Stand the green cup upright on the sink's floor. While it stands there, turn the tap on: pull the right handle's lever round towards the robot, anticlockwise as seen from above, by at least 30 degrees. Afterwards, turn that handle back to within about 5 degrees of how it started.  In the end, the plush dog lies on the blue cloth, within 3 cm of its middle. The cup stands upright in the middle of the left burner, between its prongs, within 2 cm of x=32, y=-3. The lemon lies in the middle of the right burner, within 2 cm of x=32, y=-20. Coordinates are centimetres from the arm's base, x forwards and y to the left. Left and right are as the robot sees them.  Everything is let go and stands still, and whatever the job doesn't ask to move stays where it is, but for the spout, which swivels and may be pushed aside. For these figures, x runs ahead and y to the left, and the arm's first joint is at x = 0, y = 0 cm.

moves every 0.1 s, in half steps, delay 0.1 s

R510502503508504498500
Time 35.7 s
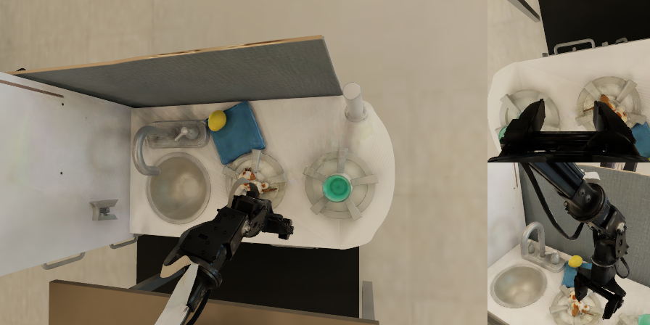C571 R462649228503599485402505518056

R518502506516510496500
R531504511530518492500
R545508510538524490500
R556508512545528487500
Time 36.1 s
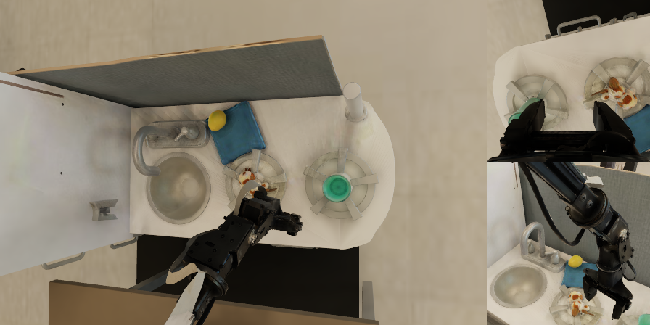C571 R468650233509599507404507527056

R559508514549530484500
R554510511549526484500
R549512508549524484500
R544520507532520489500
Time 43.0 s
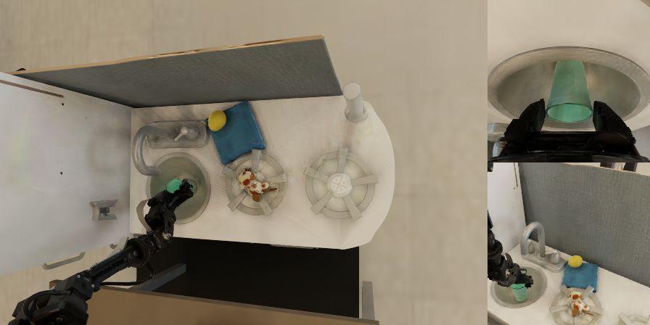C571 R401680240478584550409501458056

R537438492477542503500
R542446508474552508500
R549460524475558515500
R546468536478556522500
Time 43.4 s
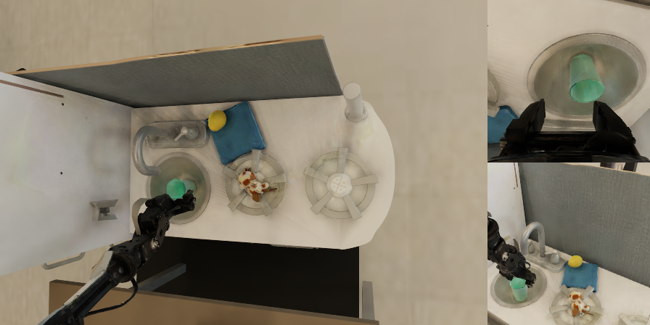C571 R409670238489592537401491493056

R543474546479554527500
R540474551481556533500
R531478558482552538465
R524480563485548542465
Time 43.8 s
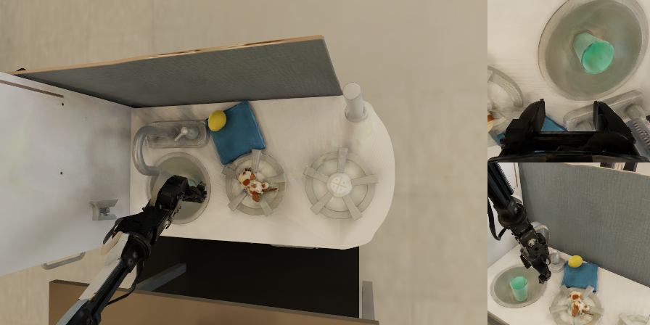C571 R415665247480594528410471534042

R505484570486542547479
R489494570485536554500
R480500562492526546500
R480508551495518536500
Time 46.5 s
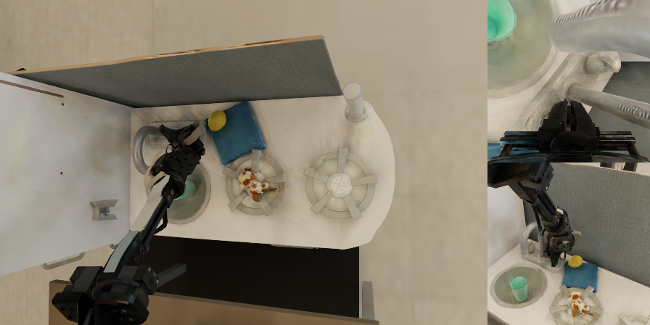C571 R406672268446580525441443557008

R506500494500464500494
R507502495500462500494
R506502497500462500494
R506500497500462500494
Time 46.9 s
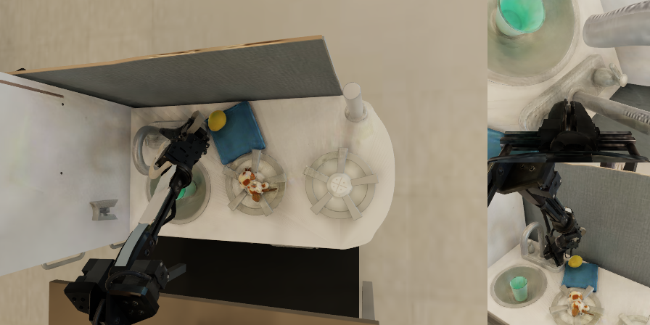C571 R407672267442581510427443538008

R507500495499464502494
R508500498499466502494
R506502497500468500494
R503500499502478501494
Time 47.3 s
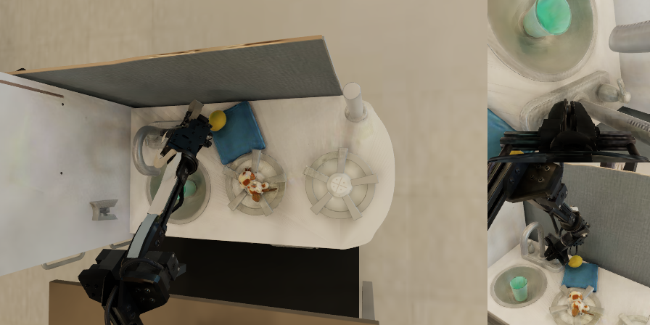C571 R408672266441581494420443518008

R503502499499484502494
R501502498499490502494
hold
hold
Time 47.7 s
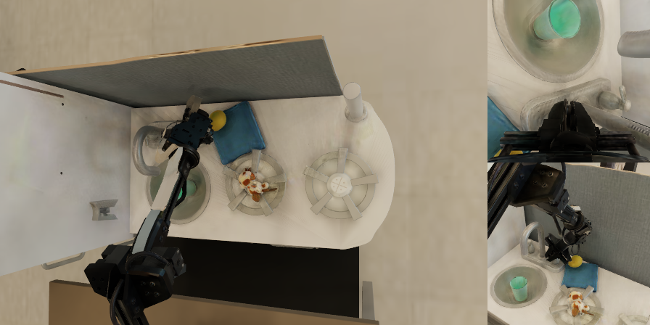C571 R409672265442581490419443513008

hold
R497500501500510500494
R495500501500522500494
R493498505500534500494
R494500506501538498494
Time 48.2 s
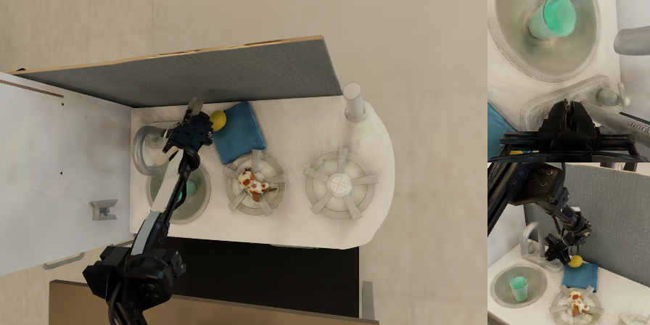C571 R408672266440580497422442522008

R493498508501540498494
R493500508501542498494
R492498509501542498494
R495498509501540498494
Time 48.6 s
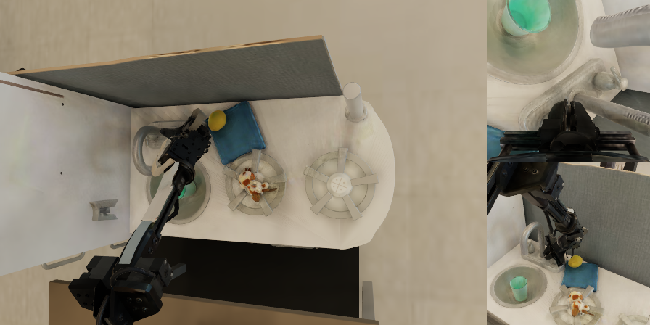C571 R407672267442580514431442544008

R495500509501538498494
R495500509501534498494
R497498505501524498494
R498500503501518498494
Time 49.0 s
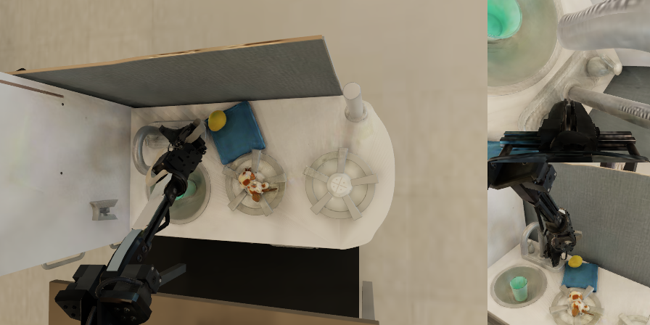C571 R406672268446580526442442557008

R498498503501510498514
R500500500501504498511
R500500500501502498507
hold
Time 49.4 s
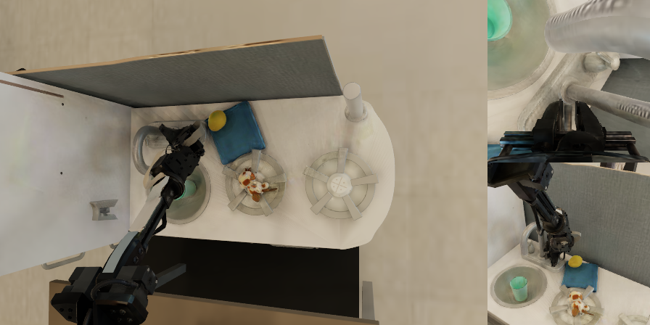C571 R406672269448580530446442561018

hold
hold
hold
hold
hold
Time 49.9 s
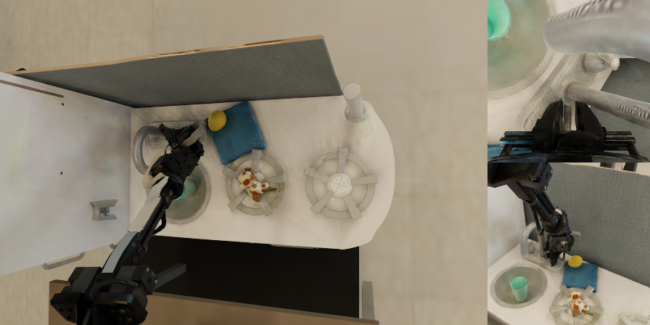C571 R406672269449580530445442561018

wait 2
R513480494500504500500
R526462487500506500500
R537456492500500493539
R546460497499496486539
R555472505501488466524
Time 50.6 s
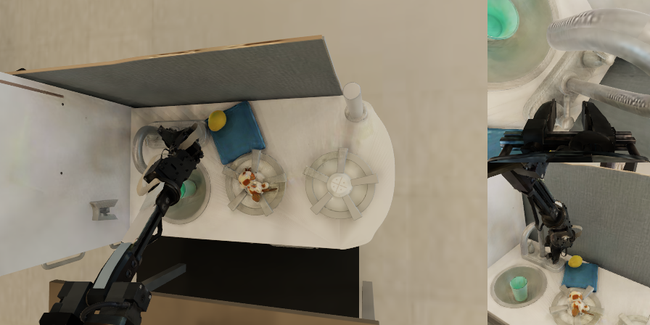C571 R411665267454583530442446561050

R554482511502480450506
R546484520510482443500
R540484526519484444500
R526494522518484457500
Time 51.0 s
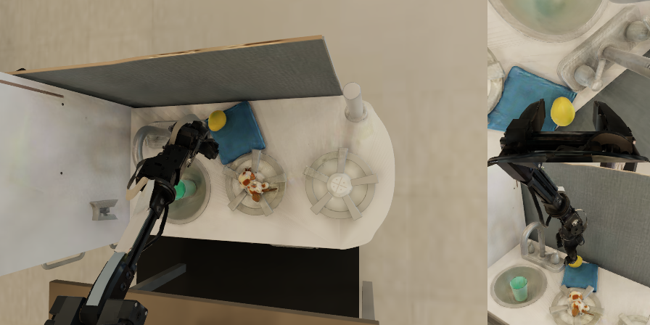C571 R425664269488595530419473552056

R518504520517488471500
R509524519509492484500
R499542518501494494500
R498534508498498499500
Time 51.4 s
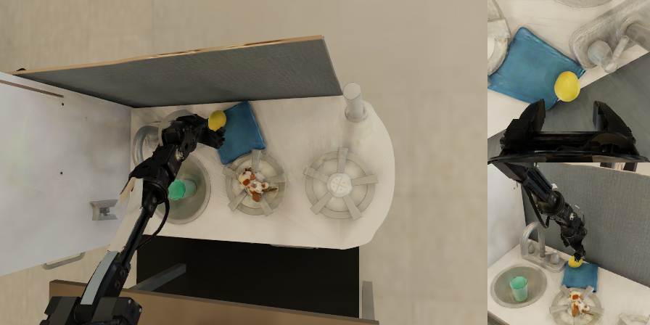C571 R427667274498592538413480545056

R501512498497502501500
hold
hold
hold
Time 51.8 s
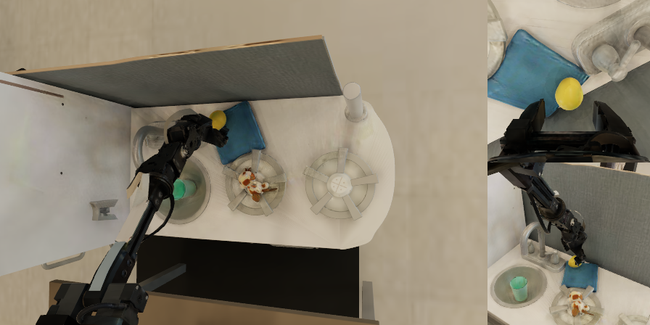C571 R427668274498593537413480546056

hold
R499518506
R496534511
R495540513
R497540512
R498536511
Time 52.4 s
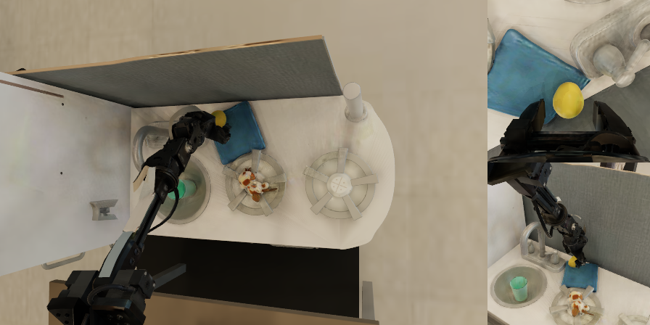C571 R427674276498593537414479547056

R499532509
R497520505500496500463
R499508502500498500463
R499502502500500500477
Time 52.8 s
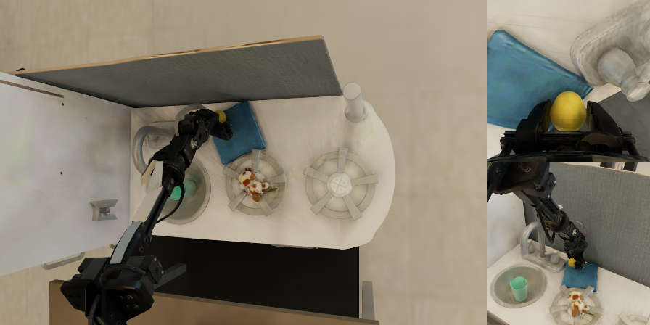C571 R426678278498593537414479546030

R500502500500500500489
R500502500500500500489
R500504500498498499489
R500478500
R501456498
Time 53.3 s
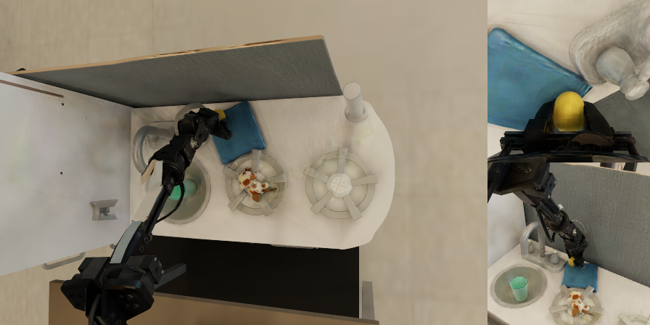C571 R426678278498593537414479546030

R501426498
R503402499503500499490
R539422481503500495490
R574448460503498490490
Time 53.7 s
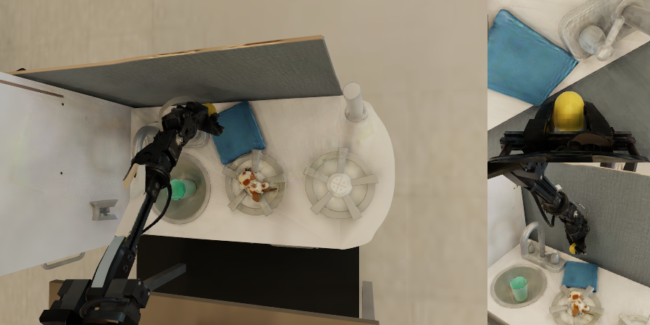C571 R426664278498592539414478545030

R605476443503500488490
R628488440505504487490
R632494436504506486490
R627496433501508487490
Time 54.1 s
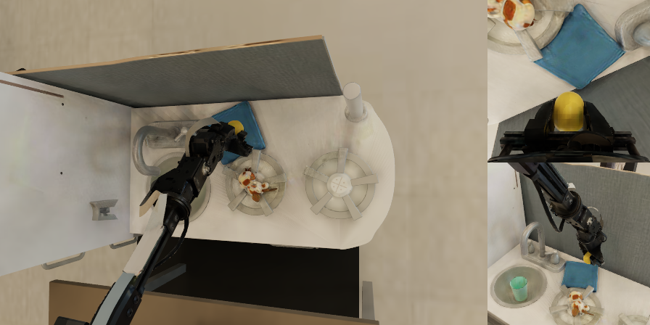C571 R449659266506591541411487543030

R625496432499510486490
R627496433501514487490
R624498434499512486490
R620500433496512486490
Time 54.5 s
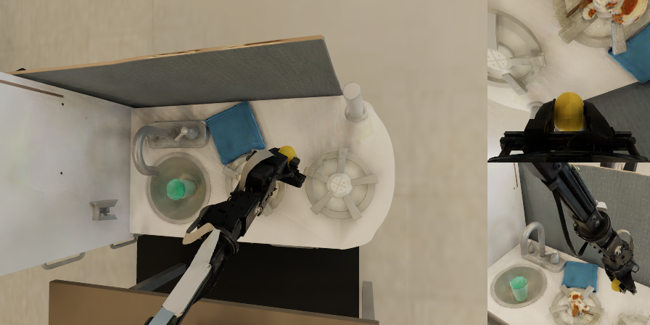C571 R473659254518590540412496548030

R593512448498508487490
R568526459498508492490
R537540473
R518552481497504501490
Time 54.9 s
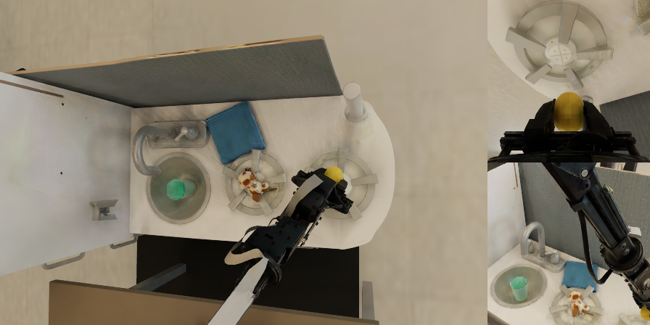C571 R488662246526588540414502551030

R508552491
R502554492
R504552493
R509548496
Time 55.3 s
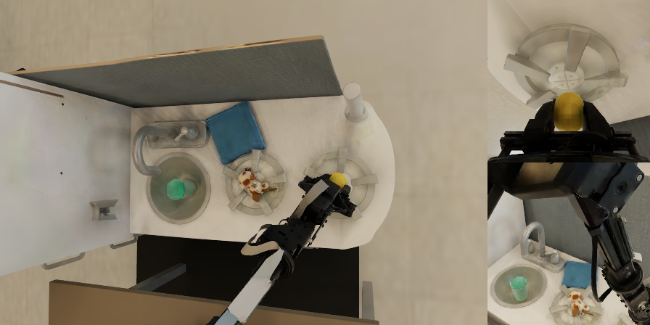C571 R488671245525589538415502553030

R505526496
R498508496
hold
hold
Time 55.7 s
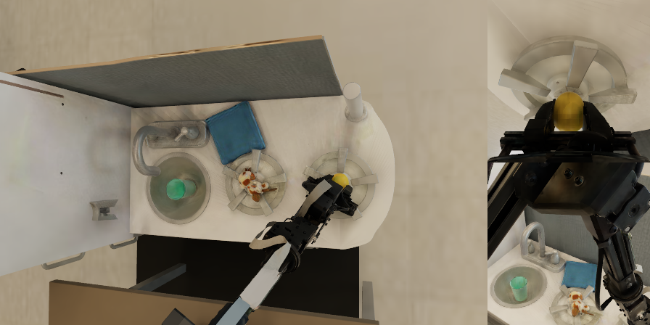C571 R488676244525589538415501553030

hold
hold
hold
R501500498500498500524
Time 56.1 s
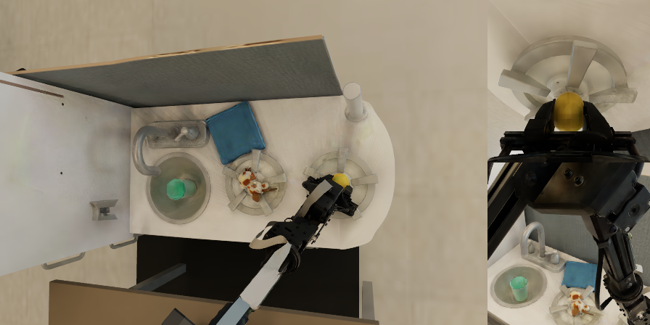C571 R488676244525589538415502553030

R501500498500498500524
R500500500500498500516
hold
hold
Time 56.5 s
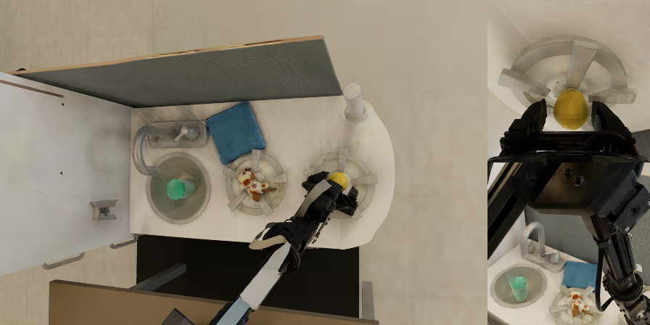C571 R488676244525589538414502552053

hold
hold
R497474494
R493450489
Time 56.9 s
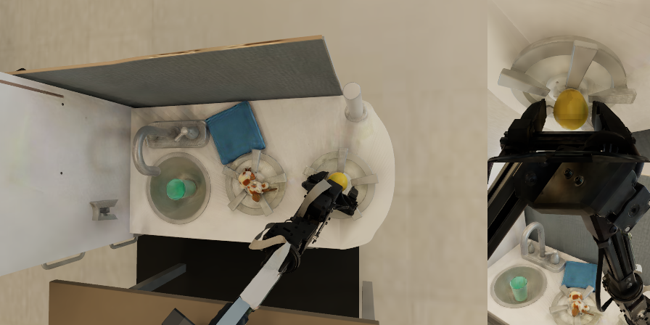C571 R488675244525589538414502552053

R478434490495490497500
R465432489490480497500
R446454496481460496500
R432476505474444497500
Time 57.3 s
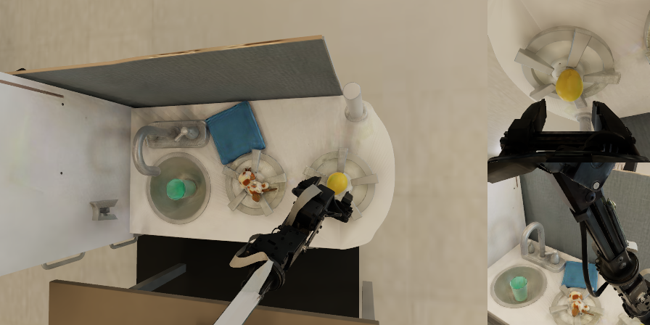C571 R483663242523591536408508539053

R424490507473440498500
R424494507476440498500
R428492509476438498500
R426492508476436498500
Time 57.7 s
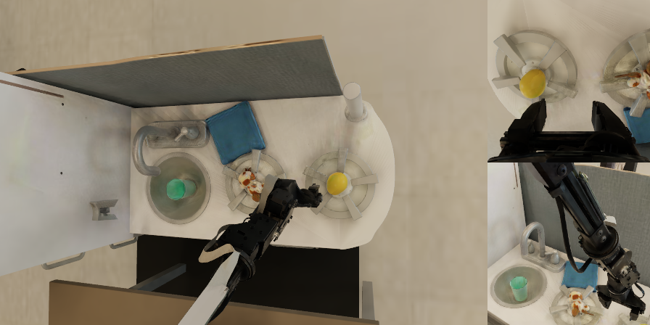C571 R468663242511597523401513494053

R428490511480436498500
R428490511479436500500
R431492511479438500500
R433494512479438500500
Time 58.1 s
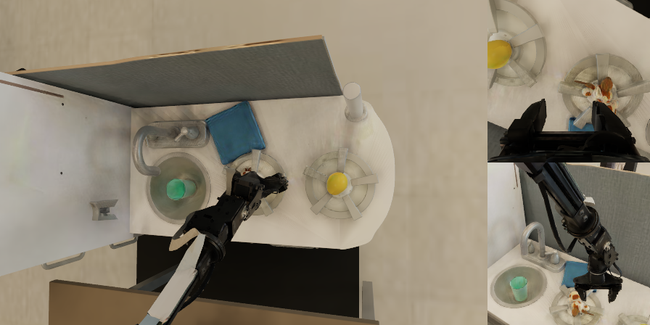C571 R455661243504599511415510449053

R440508507481446501500
R446516505486454501500
R462536501490472501500
R479550504496488500500
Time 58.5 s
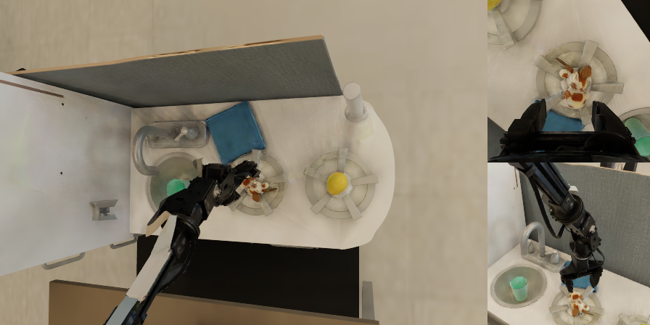C571 R445663245502600502435503424053

R495534497
R502510497497500501500
hold
hold
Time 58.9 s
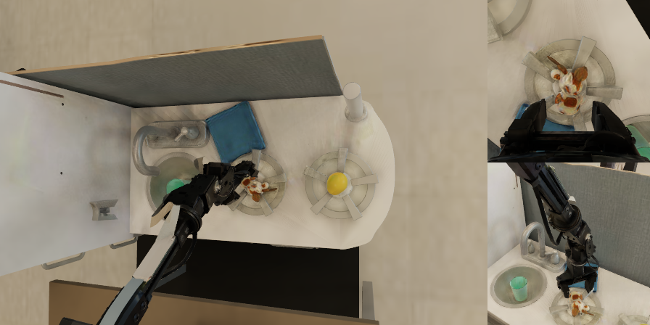C571 R444668244502600500436501424053

hold
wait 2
R500522500
R500546500
R501554498
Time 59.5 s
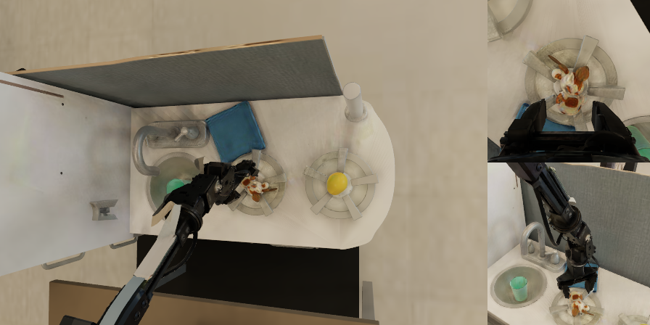C571 R444671245502600501436502423053

R499550497
R500528500500500500460
R499512497498500499460
R499502502500500500469
